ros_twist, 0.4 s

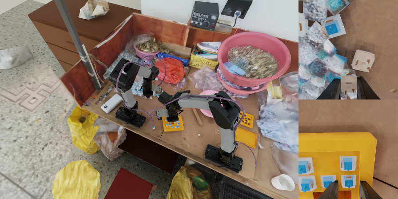R 96 60 29, 2 4 -100, 86 50 4, 19. L 201 273 22, 0 0 -100, -86 -50 0, 14. Camera -353 0 928, 49 23 -84, 43 -90 0

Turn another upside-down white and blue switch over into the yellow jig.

right_twist: {linear: {x: 0.004, y: 0.008, z: 0.058}, angular: {x: 0.09, y: 0.04, z: -0.04}}
right_gripper: {position: 0.025}
left_twist: {linear: {x: -0.005, y: -0.011, z: 0.059}, angular: {x: -0.29, y: 0.16, z: 0.20}}
left_gripper: {position: 0.006}
